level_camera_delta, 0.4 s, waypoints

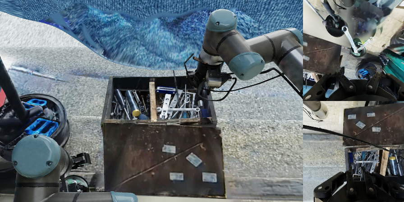R 178 701 712, -2 99 16, -100 -3 3, 33. L -244 696 405, -14 89 43, -95 0 -31, 88. Camera 1097, 0 73 69, 100 0 0

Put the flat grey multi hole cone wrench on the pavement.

R377525529482518499500
